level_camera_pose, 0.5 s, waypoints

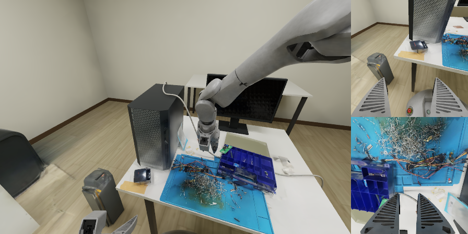R 176 524 568, 19 94 29, -93 8 36, 46. L -209 574 261, -2 65 76, 100 1 2, 119. Base. Camera 641, 0 50 87, 100 0 0
R544631392519594529407508536046 L448643315498565576600501502119 B500500500

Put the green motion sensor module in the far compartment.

R512643381493593536402501478046
